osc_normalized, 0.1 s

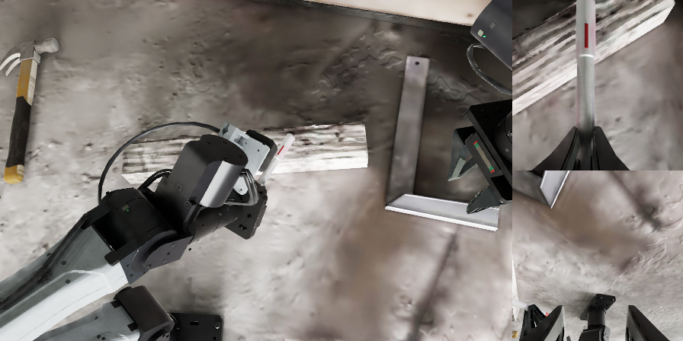R 164 -111 225, -14 33 -93, -93 -36 2, 39. L 209 153 111, 53 -29 -80, -48 -88 0, 10. Camera -24 22 715, 39 20 -90, 7 -98 -18

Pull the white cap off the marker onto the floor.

[0.026, 0.036, -0.015, -0.009, 0.003, 0.034, 0.21, -0.018, -0.042, -0.002, -0.001, 0.001, -0.028, 1.00]
